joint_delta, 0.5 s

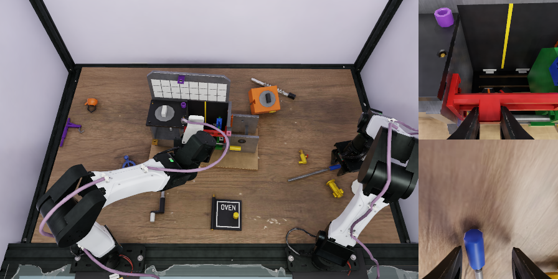R joints -25 110 68 -56 -6 50, 285 -408 21, -6 15 -99, -96 -27 2, 39. L joints -51 89 50 -2 -37 -28, 332 64 146, 86 -8 -51, -9 -100 1, 16. Camera -178 25 979, 51 -1 -86, 0 -100 1

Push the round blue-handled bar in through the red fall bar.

R509501495525498503501 L500500500501500500484
